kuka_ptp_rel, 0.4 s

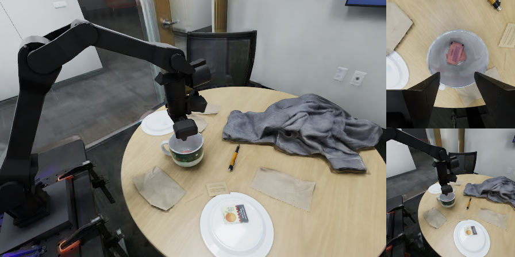R joints 3 127 98 -60 -1 17, 424 26 128, 1 2 -100, -24 -97 -2, 54. Camera 239 -421 531, 35 69 -63, 86 -51 -8

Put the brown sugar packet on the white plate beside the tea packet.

PTP_REL {A1 -11.74, A2 3.46, A3 4.92, A4 -1.34, A5 -3.40, A6 -42.06}
GRIP(76.0)
